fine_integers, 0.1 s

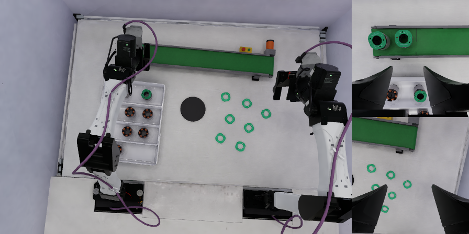R 418 -308 209, 63 4 -78, 9 -100 2, 93. L 527 249 129, 67 -4 -74, -6 -100 1, 65. Camera 159 77 1064, 15 1 -99, 5 -100 0
41796,-30753,20879,-29458,-1386,-10416,9340,52725,24876,12902,29054,-792,11201,6532

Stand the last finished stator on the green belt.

41806,-30744,20903,-29455,-1390,-10428,9340,48707,23336,12404,28774,-845,11626,6562
